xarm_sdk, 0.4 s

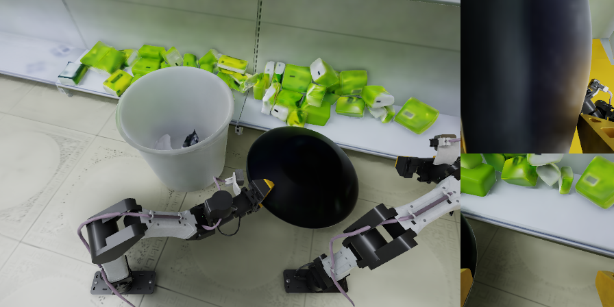R 275 -591 309, 84 0 -54, 0 -100 -1, 94. L 227 -156 220, 51 -86 -4, -2 -6 100, 52. Camera -160 -41 981, 57 0 -82, -1 -100 -1
right.set_servo_cartesian([275.0, -590.9, 308.8, -179.3, -57.5, -0.7])
right.set_gripper_position(850)
left.set_servo_cartesian([227.5, -156.0, 220.3, 92.5, -2.8, 30.5])
left.set_gripper_position(469)

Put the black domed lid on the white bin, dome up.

right.set_servo_cartesian([275.0, -590.9, 308.9, -179.3, -57.5, -0.6])
left.set_servo_cartesian([226.4, -150.8, 270.2, 88.5, -1.7, 29.5])
left.set_gripper_position(118)
